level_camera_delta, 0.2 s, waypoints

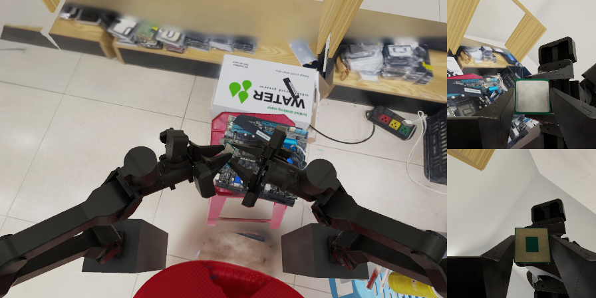R 26 625 226, -90 -1 43, -35 60 -72, 32. L 2 619 226, 90 15 42, 41 -60 -69, 31. Camera 840, 1 94 35, 100 -1 0

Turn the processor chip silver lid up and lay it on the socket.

R500500500500500500518 L500500500500500500469
